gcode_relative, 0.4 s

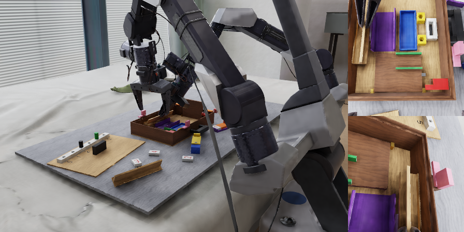R 417 35 64, 42 39 -82, 90 -4 44, 3. L 347 167 129, -2 -21 -98, -100 1 2, 94. Camera -256 941 436, 54 -78 -32, -82 -57 0

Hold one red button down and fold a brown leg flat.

T1 G91 G1 X-1.7 Y-2.4 Z-6.0 A0.0 B0.0 C0.0 S0.0
T2 G91 G1 X0.0 Y0.0 Z0.0 A0.0 B0.0 C0.0 S94.6
